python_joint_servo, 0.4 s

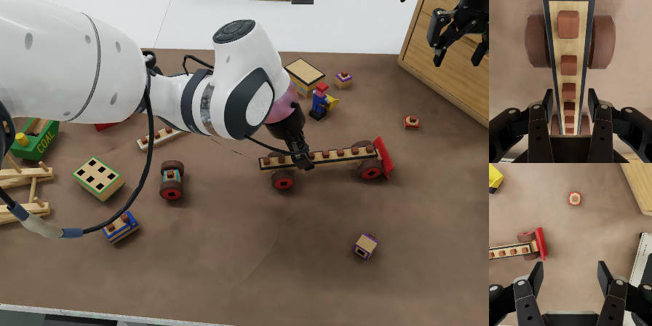R joints 16 7 -11 -96 -1 102 4, 597 -318 253, 0 0 -100, 6 -100 0, 66. L joints -16 23 -26 -113 -15 149 -127, 512 -63 58, 5 -39 -92, 98 20 -3, 45. Camera -7 -2 703, 61 9 -79, 9 -100 -4
right.servo_j([0.271, 0.114, -0.194, -1.684, -0.019, 1.789, 0.076])
right.gripper.move(0.066)
left.servo_j([-0.286, 0.395, -0.456, -1.978, -0.259, 2.604, -2.223])
left.gripper.move(0.045)

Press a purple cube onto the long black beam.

right.servo_j([0.277, 0.205, -0.182, -1.623, 0.032, 1.905, 0.008])
right.gripper.move(0.054)
left.servo_j([-0.277, 0.305, -0.456, -1.947, -0.256, 2.485, -2.241])
